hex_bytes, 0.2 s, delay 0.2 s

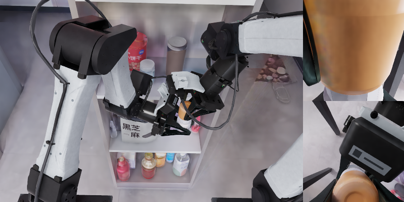R 102 496 391, -47 88 -9, -20 0 98, 37. L 113 560 386, 93 12 -34, -34 -2 -94, 34. Camera 283, 2 76 65, 100 -2 0

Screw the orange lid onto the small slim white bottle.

82F8067C07E182B7E5C867FD7F58008067FA801CD7
